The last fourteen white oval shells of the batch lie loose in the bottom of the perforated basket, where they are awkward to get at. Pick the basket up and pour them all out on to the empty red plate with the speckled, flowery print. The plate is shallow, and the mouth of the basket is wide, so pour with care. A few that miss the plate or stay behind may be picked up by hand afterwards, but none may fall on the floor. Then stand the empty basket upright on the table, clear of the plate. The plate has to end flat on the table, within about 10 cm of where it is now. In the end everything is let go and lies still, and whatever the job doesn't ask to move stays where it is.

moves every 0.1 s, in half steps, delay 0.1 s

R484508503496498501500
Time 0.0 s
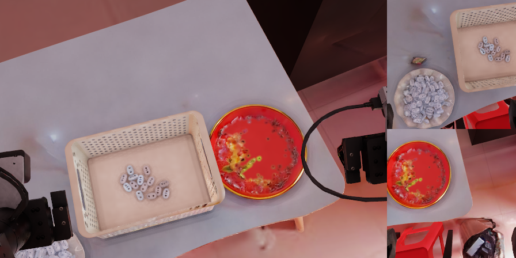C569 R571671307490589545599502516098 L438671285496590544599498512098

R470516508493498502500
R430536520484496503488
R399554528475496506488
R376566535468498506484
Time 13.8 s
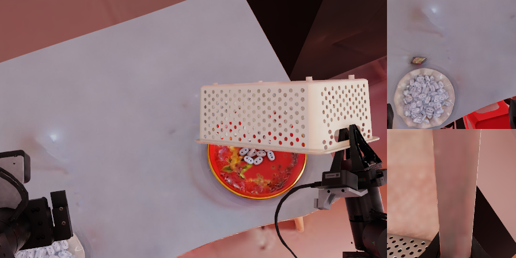C569 R565675317482470593564424488015 L438671285496590544599498512098

hold
R500498500
R499494502
R499484504
R499476508497500501490
R499456516496500501490
R498430525496498501490
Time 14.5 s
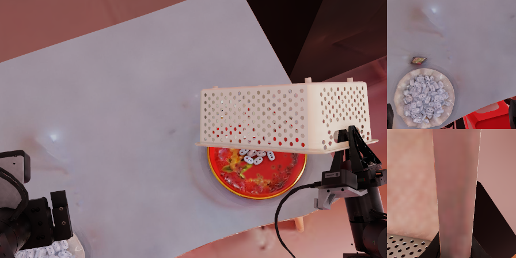C569 R565677317482474595565424492015 L438671285496590544599498512098

R498408537496498499490
R495402545494498498490
R494406555490498499490
R493412563484498499490
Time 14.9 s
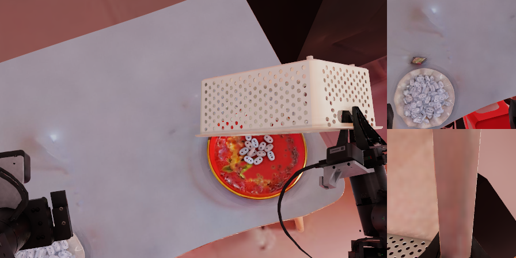C569 R566669324482484597565424499015 L438671285496590544599498512098

R482440559475498506490
R467462552469496515490
R453478537464498524490
R449484531463500527490
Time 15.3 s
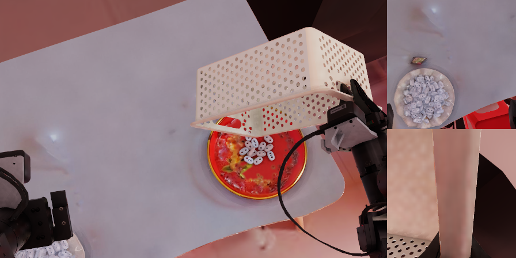C569 R563665332482504598568428515015 L438671285496590544599498512098

R449484520462504529490
R446482515462508531490
R442488507461510533490
R439490504461512533490
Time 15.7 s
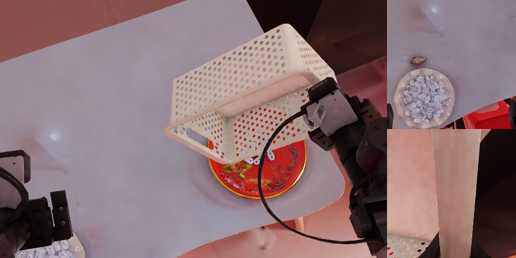C569 R554668334482529594576443532015 L438671285496590544599498512098

R437496499457514532490
R434500496455516533490
R426506493453516532490
R420512491451518532490
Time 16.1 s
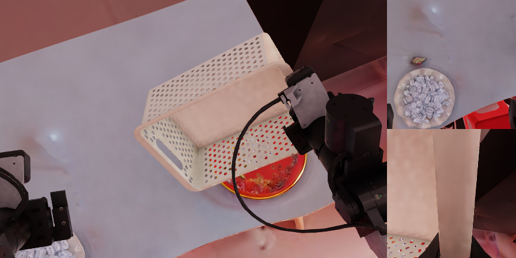C569 R544673331484554582584463541015 L438671285496590544599498512098

R413522493448520533490
R409532494446520532490
R405542494445522530490
R399552492443522529490
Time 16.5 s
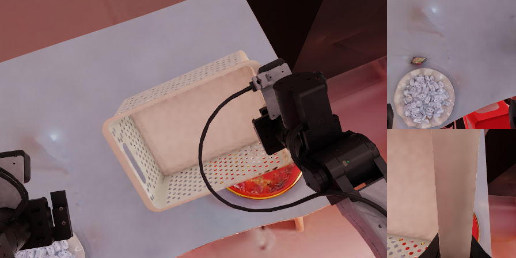C569 R533680329485576563590485540015 L438671285496590544599498512098

R393564490441522528490
R388574487440520528490
R386586481438520527490
R383596478435518524490
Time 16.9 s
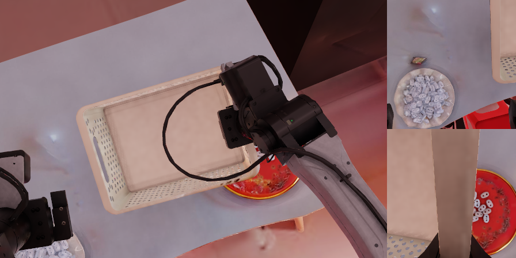C569 R520692328486591539596502529015 L438671285496590544599498512098

R386604473435518522490
R390610468438516521490
R411606469449512518490
R430598469461506516490
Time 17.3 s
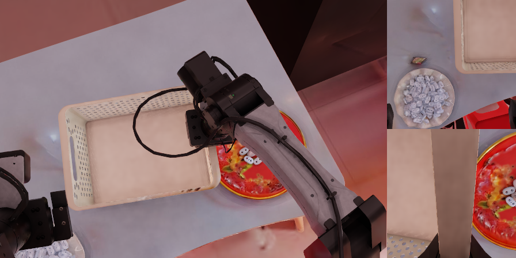C569 R506711326485598511598513515015 L438671285496590544599498512098

R451578477476502515490
R465572477483498511490
R479562469481496506490
R481548468482494504490
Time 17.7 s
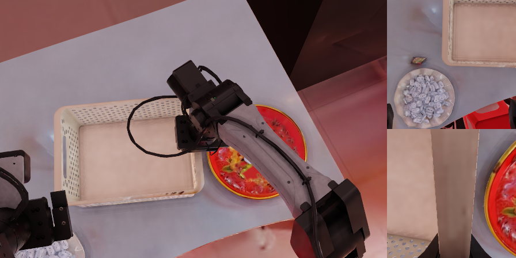C569 R501722326481598507598518510015 L438671285496590544599498512098

R480532472485492506490
R479526476485492506490
R481524474485492506490
R481522474485492506490
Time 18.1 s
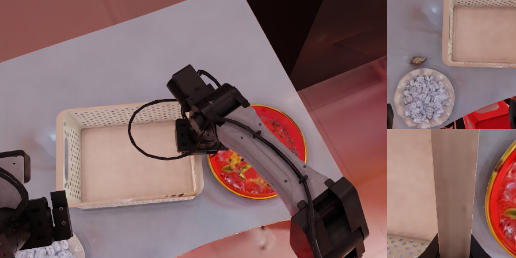C569 R501725326481598505598518509015 L438671285496590544599498512098

R481522474485492506490
R481522474485492506490
R484518478487492506490
R491512482490494503490
R496506488495496502490
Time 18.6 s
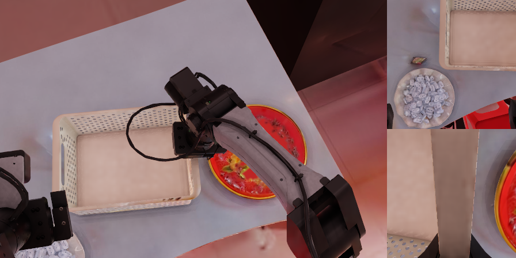C569 R499727324479598501597521509015 L438671285496590544599498512098

R500502494
hold
hold
hold
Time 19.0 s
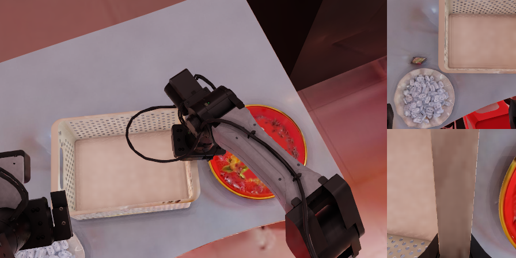C569 R498728322478598499597522510015 L438671285496590544599498512098

hold
R502498501501500498534
R502498501500500500534
R501496503503500499524
